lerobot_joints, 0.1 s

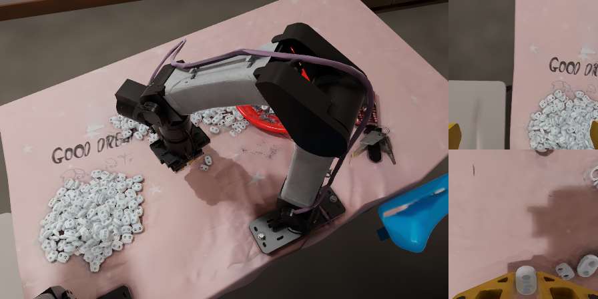R joints 38 93 56 -54 0 27, 206 -67 36, -1 -1 -100, 19 -98 1, 12. L joints 12 78 99 -83 6 11, 282 272 305, 49 0 -87, 0 -100 0, 94. Camera -120 0 699, 42 -21 -88, -44 -90 0
{"right_j1.pos": 38.0, "right_j2.pos": 93.3, "right_j3.pos": 56.3, "right_j4.pos": -53.9, "right_j5.pos": 0.0, "right_j6.pos": 27.1, "right_grip.pos": 13, "left_j1.pos": 12.2, "left_j2.pos": 78.1, "left_j3.pos": 99.5, "left_j4.pos": -82.8, "left_j5.pos": 6.3, "left_j6.pos": 10.5, "left_grip.pos": 100}

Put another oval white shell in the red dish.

{"right_j1.pos": 36.0, "right_j2.pos": 92.0, "right_j3.pos": 56.2, "right_j4.pos": -54.9, "right_j5.pos": -0.2, "right_j6.pos": 25.3, "right_grip.pos": 0, "left_j1.pos": 12.2, "left_j2.pos": 78.1, "left_j3.pos": 99.5, "left_j4.pos": -82.8, "left_j5.pos": 6.3, "left_j6.pos": 10.5, "left_grip.pos": 100}
